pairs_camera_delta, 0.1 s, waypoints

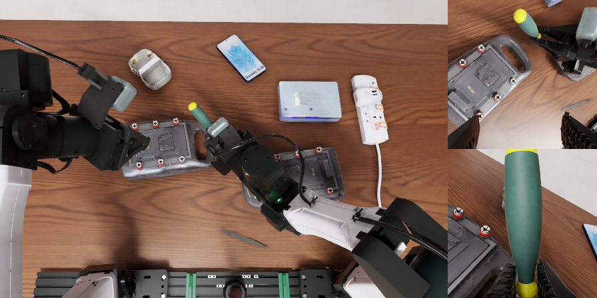R -22 -43 694, -57 -64 51, 74 -67 -2, 13. L -159 -23 532, 48 -5 87, 79 46 -41, 55. Camera 792, 1 -33 -94

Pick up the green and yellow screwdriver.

R: position x=-14 y=+13 z=-36 rotation rx=+7.3 ry=-3.2 rz=-6.5 grip=-13 | L: position x=+13 y=-10 z=-4 rotation rx=-1.4 ry=+1.3 rz=+5.3 grip=-5
